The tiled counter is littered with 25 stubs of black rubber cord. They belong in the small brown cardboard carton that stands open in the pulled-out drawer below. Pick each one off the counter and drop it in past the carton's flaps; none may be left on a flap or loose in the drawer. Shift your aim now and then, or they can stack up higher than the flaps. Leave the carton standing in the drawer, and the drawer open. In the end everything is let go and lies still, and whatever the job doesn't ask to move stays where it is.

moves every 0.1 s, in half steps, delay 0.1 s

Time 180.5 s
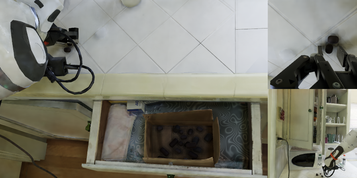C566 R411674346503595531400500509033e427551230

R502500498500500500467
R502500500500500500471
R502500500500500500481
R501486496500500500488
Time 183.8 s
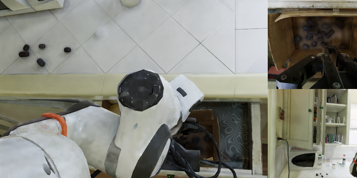C566 R474698285500600499401500510013e447543221

hold
hold
hold
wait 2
R500498498500500500530
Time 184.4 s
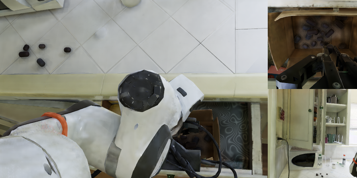C566 R474698286500600500400500510013e447543221

R500498498500500500530
R500478498500500500529
R500458498500500500519
R496408501500500500510
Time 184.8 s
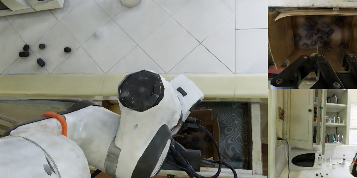C566 R474697286500600500400500510037e447542219

R492364500
R471328517502502502500
R454310533506504501500
R427334566508504500500
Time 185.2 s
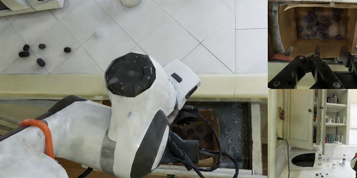C566 R473681290500600502400500508043e448537208

R410368592508504498500
R390424613505504497500
R379468628505504495500
R368498631503506495500
